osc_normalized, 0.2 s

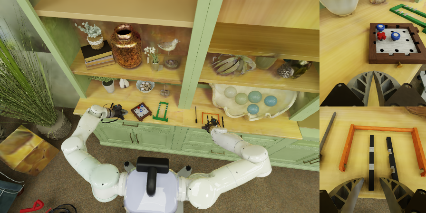R 522 -389 12, 64 1 -77, 1 -100 0, 25. L 584 276 38, 50 -56 -66, -74 -67 1, 0. Camera -100 -33 1222, 54 3 -84, 7 -100 1

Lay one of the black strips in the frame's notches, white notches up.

[0.000, -0.004, -0.001, 0.000, 0.000, 0.000, 1.00, 0.000, 0.000, 0.000, 0.000, 0.000, 0.000, 1.00]
